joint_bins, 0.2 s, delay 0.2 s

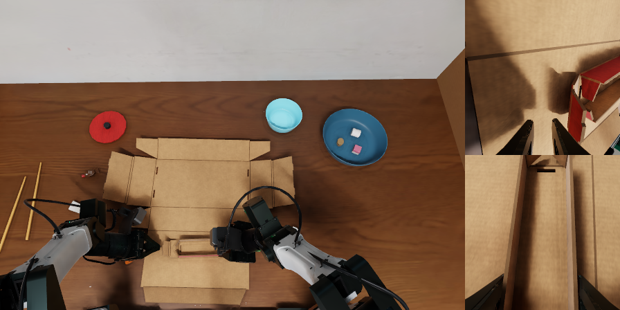R joints 31 91 30 -3 -38 -52, 192 -17 23, -2 70 -71, 100 2 -1, 47. L joints 10 90 33 -41 43 12, 191 171 26, 2 -68 -73, 1 -73 68, 13. Camera 78 -32 896, 41 -2 -91, -2 -100 1

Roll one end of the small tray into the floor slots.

128 128 128 128 128 128 127 124 129 125 135 136 122 56
